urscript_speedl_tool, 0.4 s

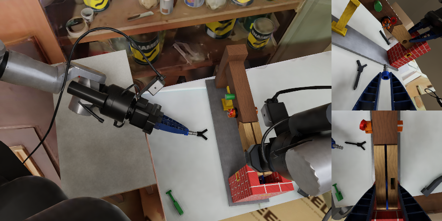R 219 626 160, -5 96 27, 99 2 11, 40. L 45 696 249, 92 19 -34, -9 -76 -65, 17. Camera 775, 0 91 41, 100 0 0

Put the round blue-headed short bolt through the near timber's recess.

speedl(in_tool([0.000, 0.000, 0.000, 0.00, 0.00, 0.00]), a=5) # right
rq_move(255) # right
speedl(in_tool([0.016, 0.072, 0.115, -0.22, 0.30, -1.09]), a=5) # left
rq_move(255) # left
